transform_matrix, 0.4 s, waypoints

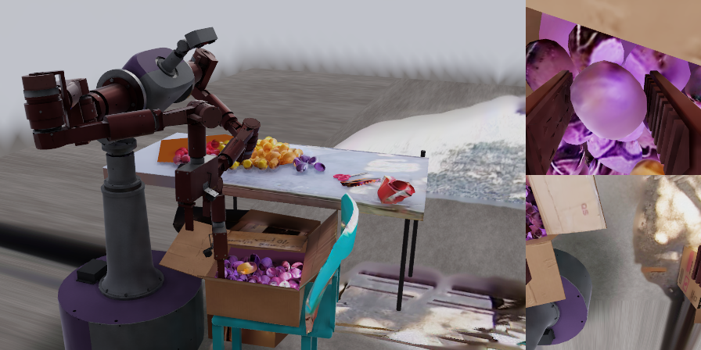R 381 -410 122, -1 -3 -100, -1 -100 3, 92. L 338 -185 -177, 9 -15 -98, -44 88 -18, 36. Camera 1006 -1613 738, -32 88 -34, 94 34 0
right matrix: 1.000 -0.007 -0.010 0.381 -0.008 -0.999 -0.033 -0.410 -0.010 0.033 -0.999 0.122; gripper: 0.092
left matrix: -0.892 -0.443 0.090 0.338 -0.452 0.879 -0.154 -0.185 -0.011 -0.178 -0.984 -0.177; gripper: 0.036

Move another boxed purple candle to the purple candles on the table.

right matrix: 1.000 -0.008 -0.010 0.380 -0.008 -0.999 -0.033 -0.408 -0.010 0.033 -0.999 0.122
left matrix: -0.897 -0.432 0.096 0.338 -0.442 0.882 -0.160 -0.185 -0.016 -0.186 -0.982 -0.167; gripper: 0.000
